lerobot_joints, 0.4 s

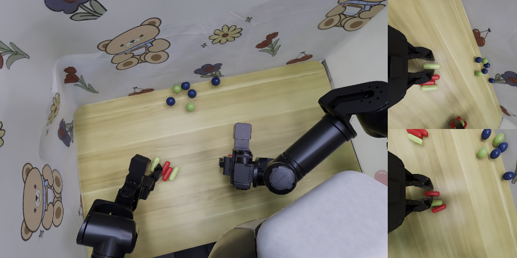R joints -72 -21 125 -125 -138 -47 -74, 255 -24 27, 19 -6 -98, -30 -95 0, 26. L joints 32 40 2 -133 21 54 -13, 308 244 16, 48 -32 -82, -55 -83 0, 27. Camera 197 125 956, 21 -5 -98, -22 -97 0
{"right_j1.pos": -71.9, "right_j2.pos": -21.3, "right_j3.pos": 124.6, "right_j4.pos": -124.9, "right_j5.pos": -137.8, "right_j6.pos": -47.4, "right_j7.pos": -74.0, "right_grip.pos": 29, "left_j1.pos": 32.0, "left_j2.pos": 39.7, "left_j3.pos": 1.9, "left_j4.pos": -132.7, "left_j5.pos": 21.3, "left_j6.pos": 54.3, "left_j7.pos": -13.4, "left_grip.pos": 29}

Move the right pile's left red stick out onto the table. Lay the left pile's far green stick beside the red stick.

{"right_j1.pos": -72.8, "right_j2.pos": -19.9, "right_j3.pos": 126.5, "right_j4.pos": -124.0, "right_j5.pos": -140.2, "right_j6.pos": -48.6, "right_j7.pos": -71.4, "right_grip.pos": 24, "left_j1.pos": 32.0, "left_j2.pos": 39.7, "left_j3.pos": 1.9, "left_j4.pos": -132.7, "left_j5.pos": 21.3, "left_j6.pos": 54.3, "left_j7.pos": -13.4, "left_grip.pos": 25}
